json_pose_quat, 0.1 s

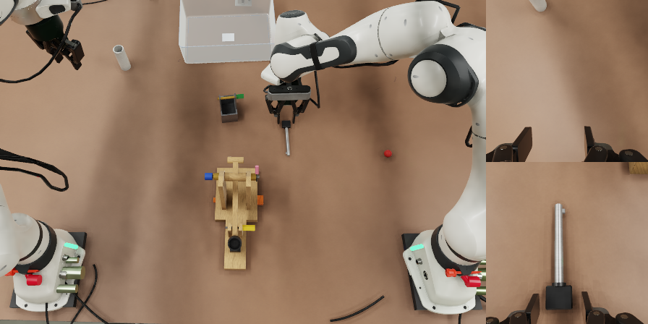R 439 -140 23, -40 -1 -92, -3 100 0, 46. L 428 446 331, 0 -1 -100, -41 -91 1, 54. Camera -239 -15 1154, 42 1 -91, 0 -100 -1
{"right": {"position": [0.439, -0.140, 0.023], "rotation": [0.204, 0.014, -0.979, 0.001], "gripper": 0.046}, "left": {"position": [0.428, 0.446, 0.331], "rotation": [0.004, 0.978, -0.210, -0.001], "gripper": 0.054}}

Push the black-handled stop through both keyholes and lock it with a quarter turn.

{"right": {"position": [0.433, -0.143, 0.015], "rotation": [0.202, 0.015, -0.979, 0.003]}}
